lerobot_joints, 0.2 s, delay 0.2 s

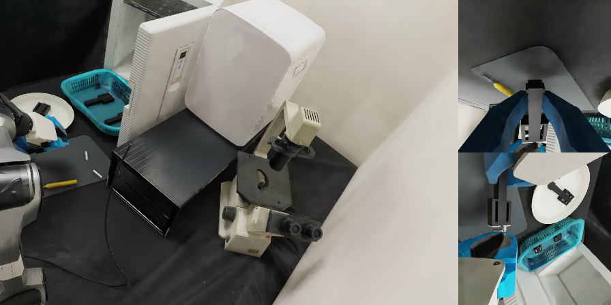R joints 66 90 -63 -35 42 68, 316 36 103, 59 20 -78, 31 84 45, 6. L joints -6 63 -28 -52 46 20, 234 91 48, 38 -56 -74, 68 71 -19, 15. Camera -108 -560 879, 71 23 -67, 57 -75 35
{"right_j1.pos": 65.6, "right_j2.pos": 90.2, "right_j3.pos": -62.9, "right_j4.pos": -35.4, "right_j5.pos": 41.5, "right_j6.pos": 67.6, "right_grip.pos": 4, "left_j1.pos": -6.1, "left_j2.pos": 62.6, "left_j3.pos": -28.2, "left_j4.pos": -51.8, "left_j5.pos": 45.6, "left_j6.pos": 19.9, "left_grip.pos": 10}

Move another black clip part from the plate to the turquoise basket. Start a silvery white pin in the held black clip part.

{"right_j1.pos": 66.2, "right_j2.pos": 91.1, "right_j3.pos": -63.7, "right_j4.pos": -34.8, "right_j5.pos": 42.1, "right_j6.pos": 67.3, "right_grip.pos": 1, "left_j1.pos": -5.8, "left_j2.pos": 62.7, "left_j3.pos": -28.5, "left_j4.pos": -52.0, "left_j5.pos": 46.1, "left_j6.pos": 20.5, "left_grip.pos": 7}
